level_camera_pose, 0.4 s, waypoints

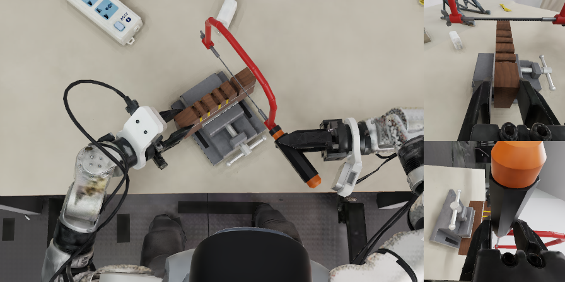R 115 814 176, -100 2 -7, -2 -100 0, 25. L -46 841 217, 75 39 54, 59 -1 -81, 26. Camera 934, 0 98 21, 100 0 0
R529704294400502493498400500025 L489710304575539554559499419026

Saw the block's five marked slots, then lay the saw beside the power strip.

R527705284400500492499400501000 L488710304575539554559499419000
